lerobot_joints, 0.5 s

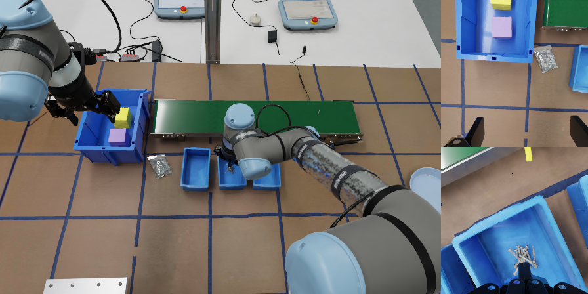R joints 107 -70 109 -131 -89 42, 492 -81 -22, 0 0 -100, -41 -91 0, 2. L joints -87 -85 -89 -96 91 0, 461 277 306, 1 -1 -100, 6 -100 1, 88. Camera 77 -17 915, 46 -3 -89, -1 -100 2
{"right_j1.pos": 107.1, "right_j2.pos": -70.1, "right_j3.pos": 109.3, "right_j4.pos": -131.2, "right_j5.pos": -89.2, "right_j6.pos": 42.4, "right_grip.pos": 2, "left_j1.pos": -86.7, "left_j2.pos": -84.8, "left_j3.pos": -88.9, "left_j4.pos": -96.0, "left_j5.pos": 90.6, "left_j6.pos": 0.3, "left_grip.pos": 100}

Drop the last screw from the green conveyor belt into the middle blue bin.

{"right_j1.pos": 104.1, "right_j2.pos": -75.9, "right_j3.pos": 104.4, "right_j4.pos": -120.4, "right_j5.pos": -89.1, "right_j6.pos": 39.4, "right_grip.pos": 23, "left_j1.pos": -86.7, "left_j2.pos": -84.8, "left_j3.pos": -88.9, "left_j4.pos": -96.0, "left_j5.pos": 90.6, "left_j6.pos": 0.3, "left_grip.pos": 100}
